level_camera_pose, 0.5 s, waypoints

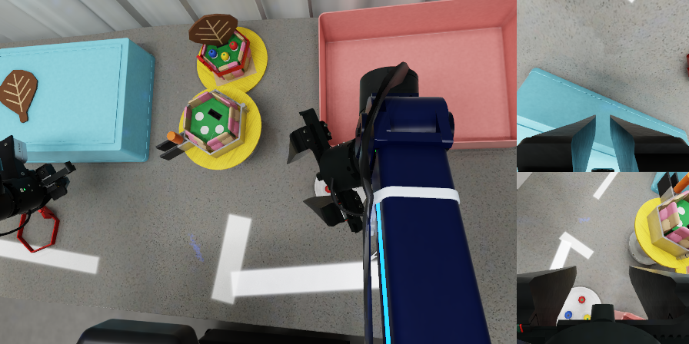R -51 547 62, -61 79 -6, -36 -20 91, 60. L -507 604 74, -8 95 30, -90 5 -43, 14. Camera 726, -20 97 14, 98 21 0
R487637265439579494464480591060 L373651268492595530410505457014

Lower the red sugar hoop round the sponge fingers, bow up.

L344665255474594521438500422014
